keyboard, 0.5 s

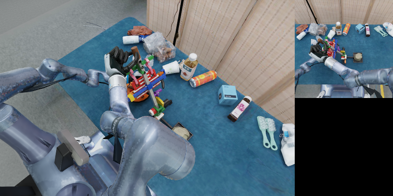R -46 493 451, 77 0 63, -56 48 68, 24, tips -7 96 115, -21 119 142, -24 79 88, -41 80 80, -57 82 66. L 41 707 409, 53 -9 -84, 85 -1 53, 65, tips 3 89 132, 19 142 151, 19 78 80, 37 82 73, 54 83 64. Camera 850, 0 89 46, 100 0 0

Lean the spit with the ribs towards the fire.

R> x24 L> a55 r9 w37 i1 q4 j6 z9 index 0 1 0
